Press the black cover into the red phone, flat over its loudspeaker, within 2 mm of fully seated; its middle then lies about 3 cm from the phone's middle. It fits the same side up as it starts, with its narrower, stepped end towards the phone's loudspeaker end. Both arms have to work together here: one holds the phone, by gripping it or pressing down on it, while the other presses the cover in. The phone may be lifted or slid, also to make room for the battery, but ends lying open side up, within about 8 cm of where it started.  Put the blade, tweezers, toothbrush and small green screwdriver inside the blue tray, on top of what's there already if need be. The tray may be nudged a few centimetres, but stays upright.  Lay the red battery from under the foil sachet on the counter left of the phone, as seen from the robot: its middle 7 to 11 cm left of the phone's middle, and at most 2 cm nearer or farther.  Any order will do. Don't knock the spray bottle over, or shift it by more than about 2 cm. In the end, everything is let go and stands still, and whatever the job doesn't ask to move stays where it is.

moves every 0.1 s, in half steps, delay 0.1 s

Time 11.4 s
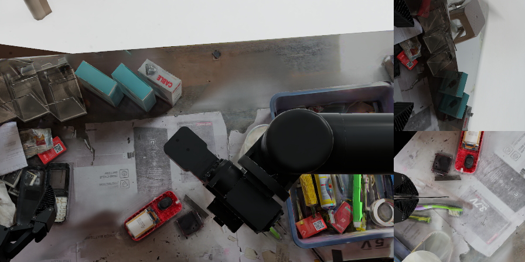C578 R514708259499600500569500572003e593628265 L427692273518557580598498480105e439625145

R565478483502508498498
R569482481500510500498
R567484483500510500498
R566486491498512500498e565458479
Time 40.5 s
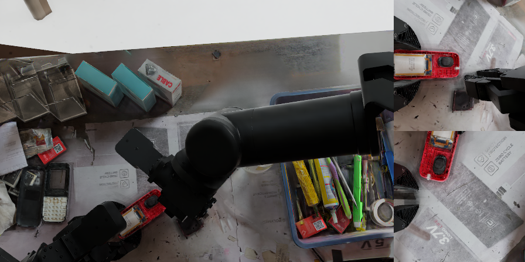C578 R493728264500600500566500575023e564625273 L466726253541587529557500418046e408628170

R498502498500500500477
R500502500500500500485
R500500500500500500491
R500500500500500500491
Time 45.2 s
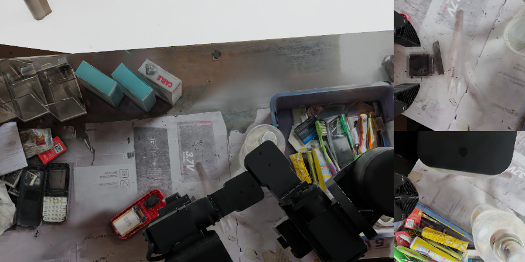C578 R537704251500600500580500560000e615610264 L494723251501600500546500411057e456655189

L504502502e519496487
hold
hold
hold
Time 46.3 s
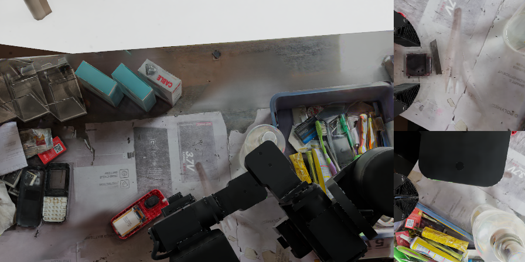C578 R537704251500600500580500560000e614610265 L495724251500600500546500411057e458654188

L498512502
L498514502
L498514502
L498508500
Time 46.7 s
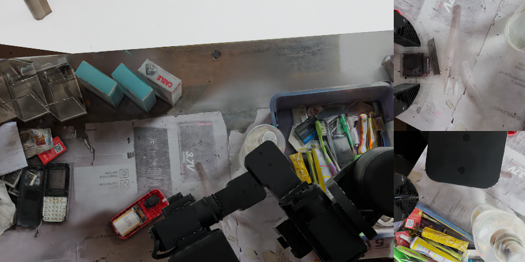C578 R537704251500600500580500560000e614610265 L495727251500600500546500411057e458654188

L500506500
L500506500
L500506500
L500506500
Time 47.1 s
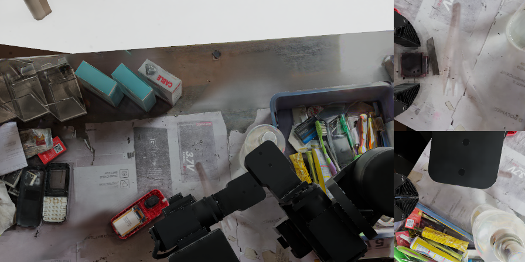C578 R537704251500600500580500560000e614610265 L495728251500600500546500411057e458654188

L500508500
L500508500
L500500500
L500500500
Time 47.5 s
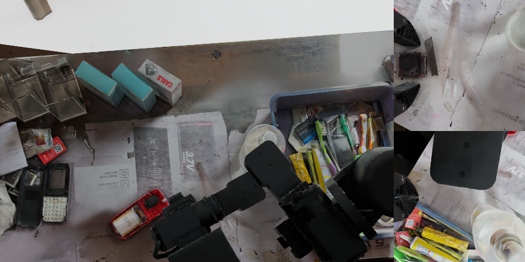C578 R537704250500600500580500560000e614610265 L495729252500600500546500411058e459654188

L500500500500500500495
L500500500500500500495
L500496500
L500492500
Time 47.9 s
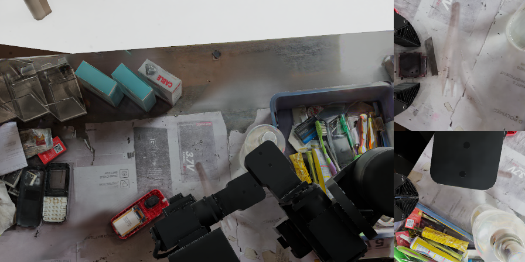C578 R537704250500600500580500560000e614610265 L495729252500600500546500411055e459654188

L500494500500500500472
L500498500500500500473
L500500500500500500480
L500500500500500500492
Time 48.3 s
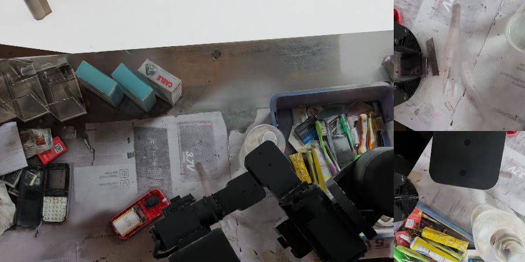C578 R537704250500600500580500560000e614610265 L495728252500600500547500411035e459654188

L500500500500500500493
L500500500500500500493
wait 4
L492472504500496500490
L482442509500490500490
L463462524502488500490
L451494528502490498490e490500496
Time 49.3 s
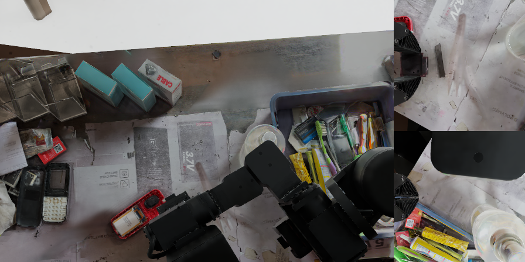C578 R537704250500600500580500560000e614610265 L492722253500600500550500413035e458654188

L449504526500492500490e490498494
L469502513
L477502511
L477504511500498500490
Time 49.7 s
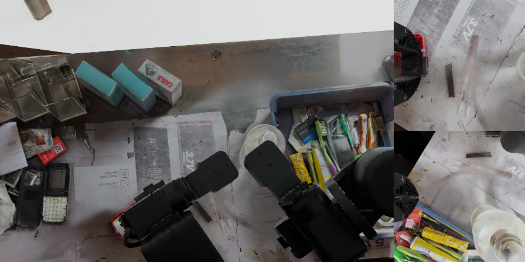C578 R537704250500600500580500560000e614610265 L485722257500600500554499416035e456655188

L475502513
L479502513502496500490
L483502511
L486502509
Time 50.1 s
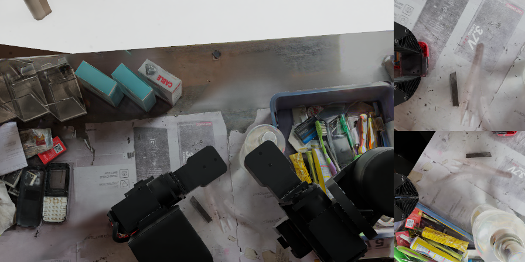C578 R537704250500600500580500560000e614610265 L481722258501600500555499416035e453655189

L486502507
L486502509500498502490
L486500509
L490500506
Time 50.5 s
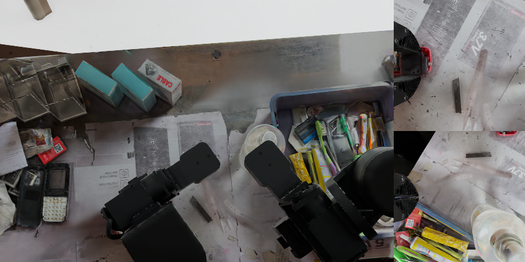C578 R537704250500600500580500560000e614610265 L478723260500600500556500417035e452655190

L494500502
hold
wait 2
L498506502
L498510502
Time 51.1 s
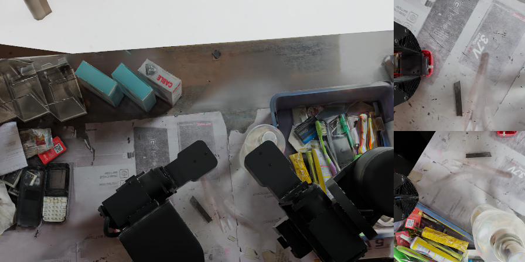C578 R537704250500600500580500560000e614610265 L478723260500600500556500417035e452655190

L498512502500498500490
L498510502
L500506502500498500514
L500502500500500500513e492500506
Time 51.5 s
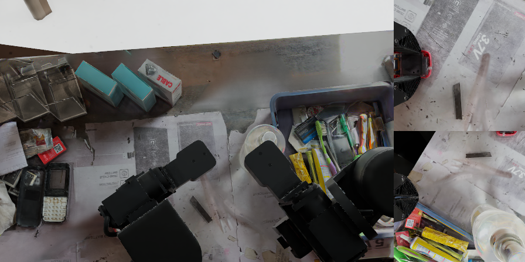C578 R537704250500600500580500560000e614610265 L477725260500600500557500418036e452655191

L500500500500500500510e492500506
hold
hold
hold
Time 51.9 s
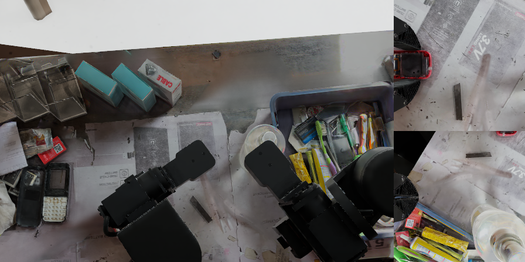C578 R537704250500600500580500560000e614610265 L477725260500600500557500418046e451655191

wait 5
L496488498509500486518
L492476496517500475518
L473482485521498473513
L465494476521498473505
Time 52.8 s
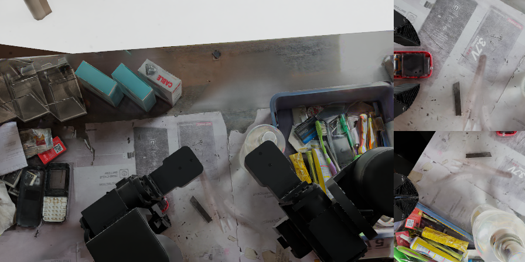C578 R537704250500600500580500560000e614610265 L477722260515598510556500417062e443651182

L459500470517498475500e444446405
L461500474513498481500e457450424
L465500480511498484500
L476500489506498492500
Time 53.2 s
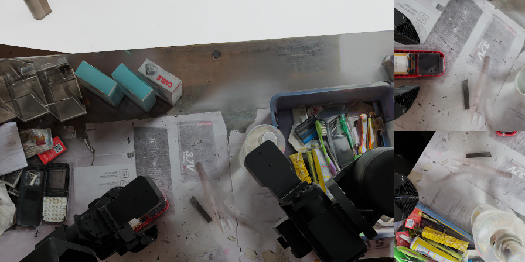C578 R537704250500600500580500560000e614610265 L472722256530593520556499417063e435643167

L478500489504498494500
L486498493506500492500
L480502491506498494500
L482502491506498492500
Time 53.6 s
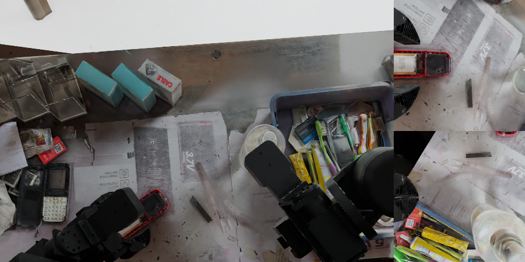C578 R537704250500600500580500560000e614610265 L469722255536590524557500418063e434638161

L484502489506500492500e483478481
L482502491504500494500e481478485
L484502491502500496500
L490502498
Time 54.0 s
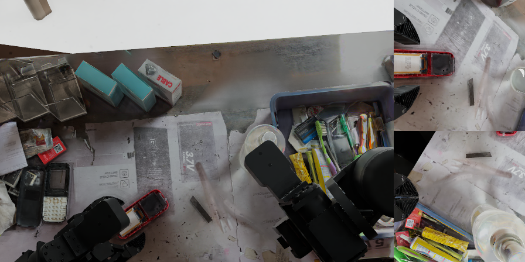C578 R537704250500600500580500560000e614610265 L467722253541587528557499418063e432635158

L494502498
hold
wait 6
R472502505498502502500 L500510500
R442504509496502504500 L500520500
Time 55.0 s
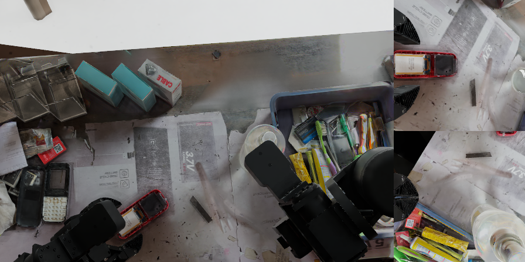C578 R536704250500600500580501559000e613610265 L466723253541587528557500418063e431634157

R427508515498502506500 L502526502500502498500
R456506508 L504516502
R458508506 L502506502
R442510509498502502500
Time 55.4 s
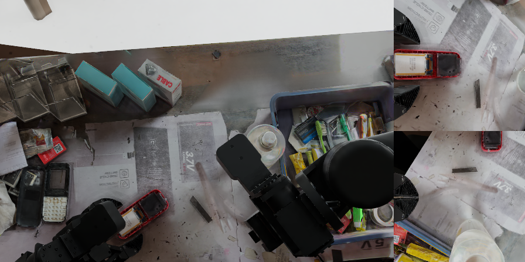C578 R524705252497600498581504559000e604614270 L466727253542587528556499417063e431635158

R427510515496502504500
R457508510
R459510512500500504500 L502498500500500500472
R444514509498500504500e449506516 L500498500500500500472
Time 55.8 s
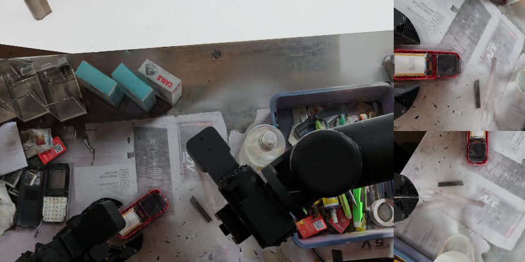C578 R514706254495600496581507558000e595616273 L466727253542586528556499417060e431635158

R429516513498502504500e437508517 L500500500500500500478
R459510512 L500500500500500500490
R461512512498502502500 L500500500500500500490
R443516513496502504500 L500500500500500500490
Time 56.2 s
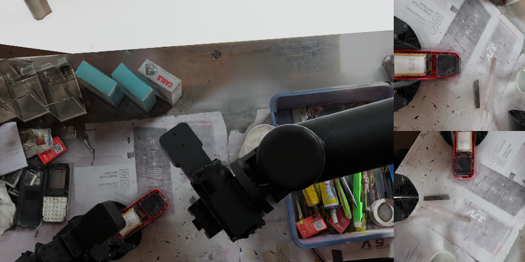C578 R503709256492600495581509558000e586617275 L466726253542586528556499417046e431635158

R429516515
R460510508
R458510508498502504500
R443516511496502504500
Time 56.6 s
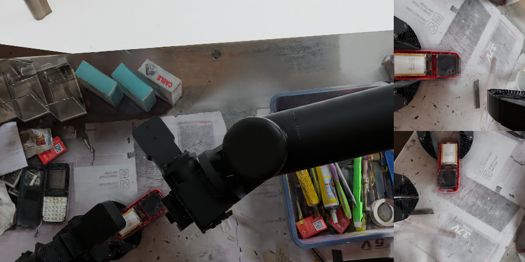C578 R492711258490599493581512557000e576619276 L466726253542586528556499417046e431635158

R437516513496502504500e449526488
R457512510e469526485
R474520505
R480526503
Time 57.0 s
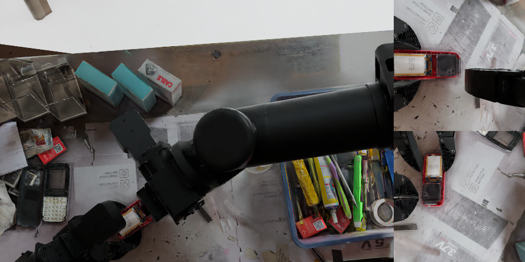C578 R482714260487599491581515556000e568622275 L466726253542586528556499417046e431635158

R482528501
R488526499
R492520500500500502500e493520486
R494516500e497522484
